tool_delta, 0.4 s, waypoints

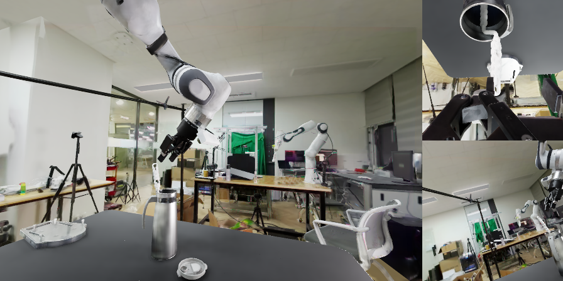R -163 26 620, -59 78 23, -38 -2 -92, 56. Camera 383, 0 -7 100, 100 -2 0

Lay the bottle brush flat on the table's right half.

R497486498499497494501
